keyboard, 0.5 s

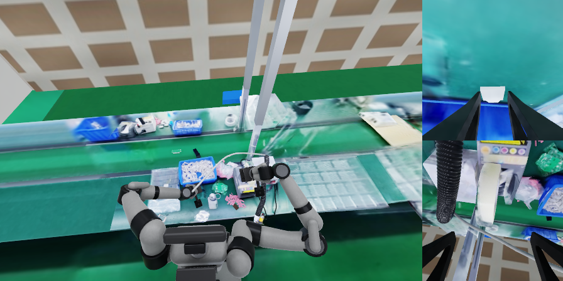R 194 848 465, 5 86 51, -98 13 -13, 89. L -156 1147 501, -17 91 38, -91 -1 -41, 33. Camera 1160, -2 78 63, 100 3 0

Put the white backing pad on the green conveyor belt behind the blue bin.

R> x1 L> r2 s1 x15
